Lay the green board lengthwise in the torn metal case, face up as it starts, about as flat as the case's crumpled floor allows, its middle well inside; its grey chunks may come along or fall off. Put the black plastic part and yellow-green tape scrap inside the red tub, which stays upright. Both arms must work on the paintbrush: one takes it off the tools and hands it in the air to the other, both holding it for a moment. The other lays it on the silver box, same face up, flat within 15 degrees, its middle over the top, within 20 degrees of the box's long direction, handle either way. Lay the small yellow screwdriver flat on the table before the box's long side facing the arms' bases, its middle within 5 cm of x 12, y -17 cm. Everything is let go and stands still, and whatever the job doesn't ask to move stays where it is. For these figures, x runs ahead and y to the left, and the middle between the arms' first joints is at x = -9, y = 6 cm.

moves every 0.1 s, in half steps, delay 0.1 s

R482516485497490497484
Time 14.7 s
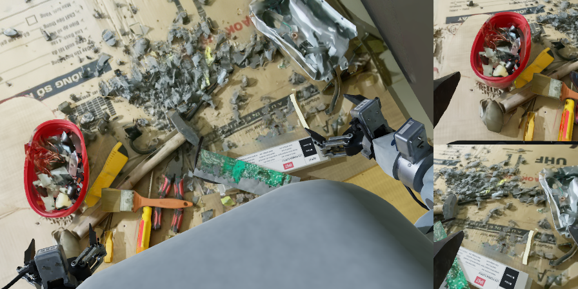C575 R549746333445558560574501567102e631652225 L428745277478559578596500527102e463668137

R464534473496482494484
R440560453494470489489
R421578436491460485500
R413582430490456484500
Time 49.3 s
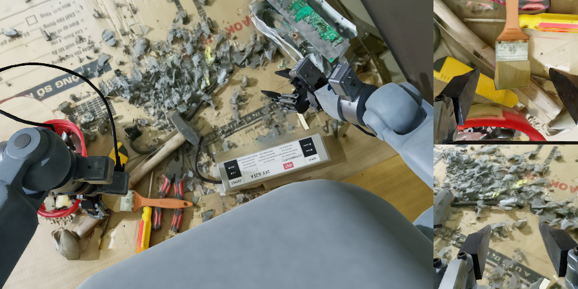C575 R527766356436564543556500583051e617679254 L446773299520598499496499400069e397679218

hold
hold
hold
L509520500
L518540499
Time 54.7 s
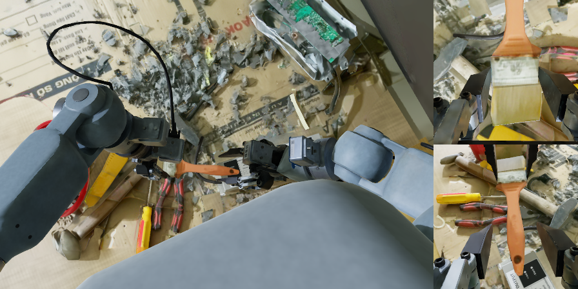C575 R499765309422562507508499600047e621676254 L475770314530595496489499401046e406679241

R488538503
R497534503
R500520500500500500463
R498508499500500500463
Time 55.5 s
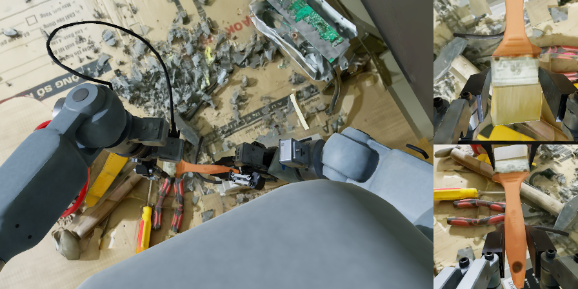C575 R497772310421562506507499600021e616681255 L474770314530595496489500401046e406679241

hold
hold
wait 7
L500500500500500500526
L500498500500500500526
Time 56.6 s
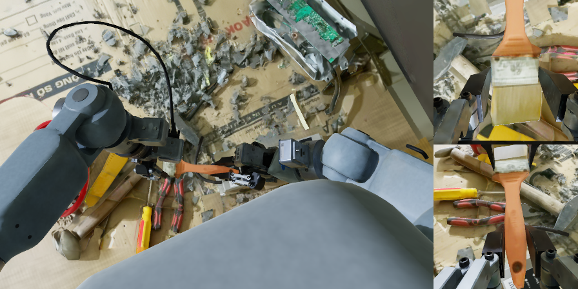C575 R497772310421561506507499600021e616681255 L474770314530595496489499401048e406679241

L502498501500500500520
L500500500500500500506
R524504506500494500490 L497478501e483480508
R549510513500488500490 L496458500e474472508
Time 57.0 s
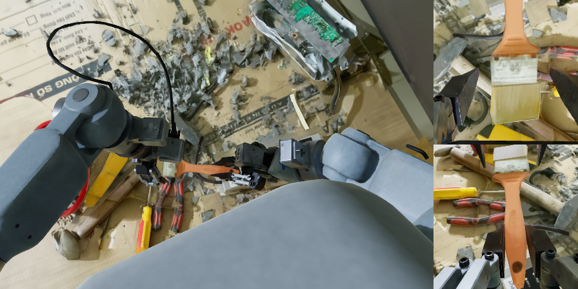C575 R497772309421561505506499600021e617680256 L475769313531595496489499401070e405678241

R593524531501482498490 L465444504
R618530540501476498490 L444442497
R636536548502474496490 L415448499
R634536547501474498490 L403456500
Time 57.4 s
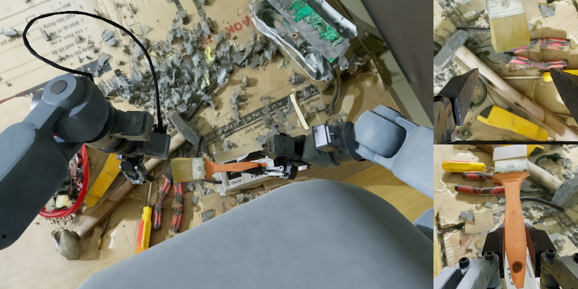C575 R515776313421561492489500599021e620676263 L467759313531595495489499401070e398672240

R614532543501478498490 L409466498e451448478
R595530537500482496490 L424472499e456448485
R556538523501490498490 L445482499
R528550515 L461488500
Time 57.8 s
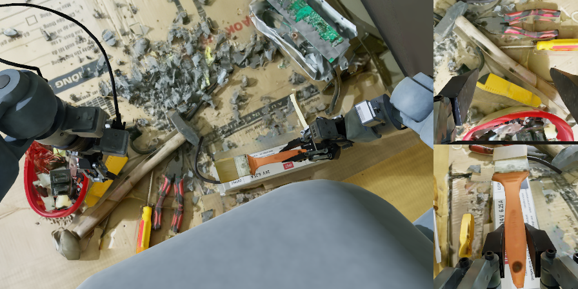C575 R535782320424561479473499596021e618676272 L451752312531595496489499401070e390663236

R506548501 L481494498
R502538501 L489498500e489480504
R502520505500500500525 L496500500e490478508
R502506501500500500525 L489502500
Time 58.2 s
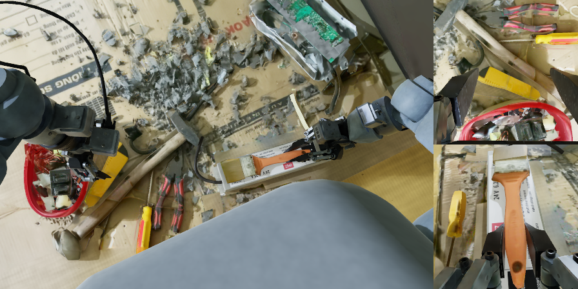C575 R538790321424562479473499596023e613680274 L449751312531595496489500401070e388661235

R500500500500500500520 L492502499
R500500500500500500506 L494502499
L496502498
hold
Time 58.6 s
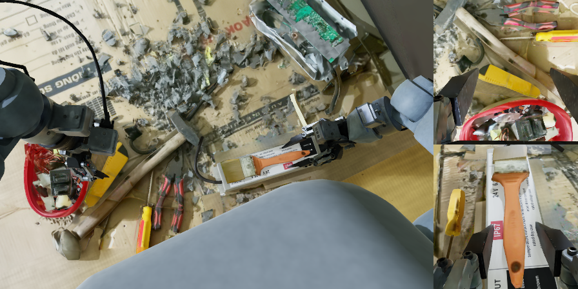C575 R538790321424562479473499596044e612680274 L448750312530595496489500401070e387659235

hold
hold
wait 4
R500480500
R499462502
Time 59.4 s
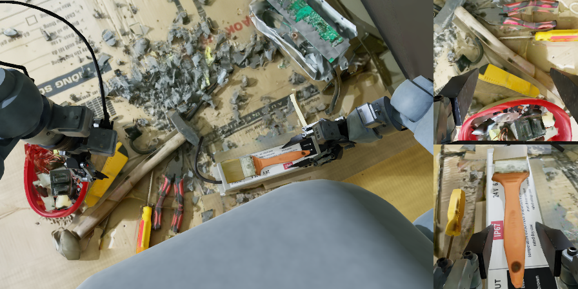C575 R538790321424562479473500596044e613680274 L448751312530595496489499401070e387659235

R493440515500512504500
R488428521499522506500
R488440521499526506500
R485452524499528506500
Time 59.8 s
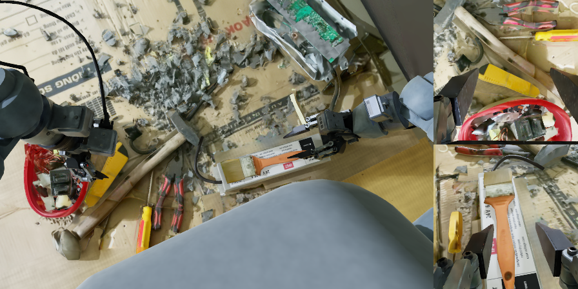C575 R536779324421560488484499599044e620674270 L448751312530595496489499401070e387659235

R486470516498522504500
R493478510501514503500
R496488505501506503500
R500496500
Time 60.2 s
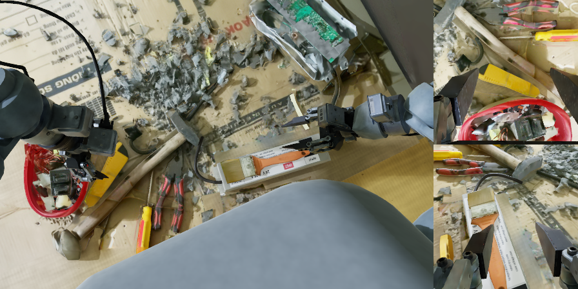C575 R534773328418557499498499600044e624671266 L448751312530595496489499401070e387659235

hold
hold
hold
hold
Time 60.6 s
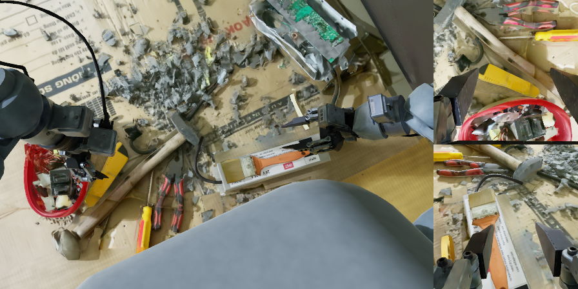C575 R534773327418557499498499600044e624671266 L448751312530595496489499401070e387659235

hold
hold
hold
hold
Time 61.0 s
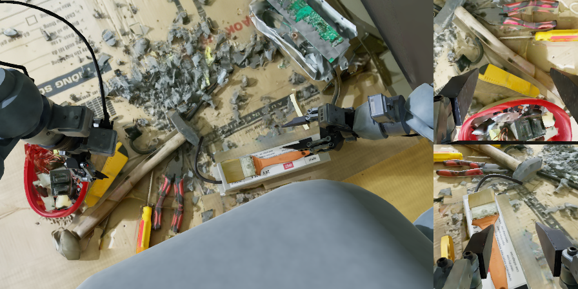C575 R534773327418557499498499600044e624671266 L448751312530595496489499401070e387659235

hold
hold
hold
hold
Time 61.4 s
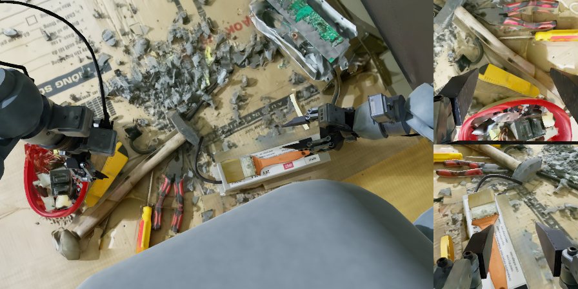C575 R534773328418557499498499600044e624671266 L448751312530595496489499401070e387659235

hold
hold
hold
hold
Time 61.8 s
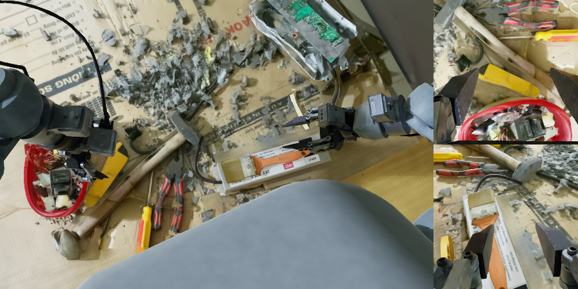C575 R534773328418557499498499600044e624671266 L448751312530595496489499401070e387659235

done
